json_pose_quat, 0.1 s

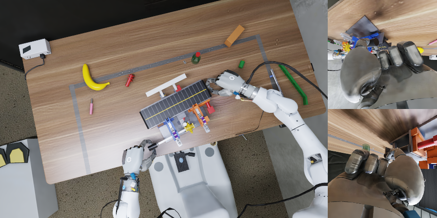R 552 -171 81, 13 47 -87, -95 -19 -25, 0, tips -53 -160 223, -53 -164 222, -28 -145 132, -7 -147 129, 13 -153 122. L 356 160 133, 11 -48 -87, 97 22 0, 19, tips -65 153 216, -66 183 218, -33 152 123, -12 154 120, 8 159 113. Camera 404 98 1133, 10 -3 -99, -28 -96 0
{"right": {"position": [0.552, -0.171, 0.081], "rotation": [0.236, -0.767, 0.589, 0.094], "gripper": 0.000, "thumb": [-0.053, -0.160, 0.223], "index": [-0.053, -0.164, 0.222], "middle": [-0.028, -0.145, 0.132], "ring": [-0.007, -0.147, 0.129], "little": [0.013, -0.153, 0.122]}, "left": {"position": [0.356, 0.160, 0.133], "rotation": [0.200, 0.602, 0.757, -0.157], "gripper": 0.019, "thumb": [-0.065, 0.153, 0.216], "index": [-0.066, 0.183, 0.218], "middle": [-0.033, 0.152, 0.123], "ring": [-0.012, 0.154, 0.120], "little": [0.008, 0.159, 0.113]}}

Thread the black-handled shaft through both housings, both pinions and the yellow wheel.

{"right": {"position": [0.547, -0.165, 0.078], "rotation": [0.236, -0.768, 0.587, 0.100]}, "left": {"position": [0.359, 0.151, 0.133], "rotation": [0.200, 0.604, 0.756, -0.156], "gripper": 0.000, "thumb": [-0.065, 0.152, 0.216]}}
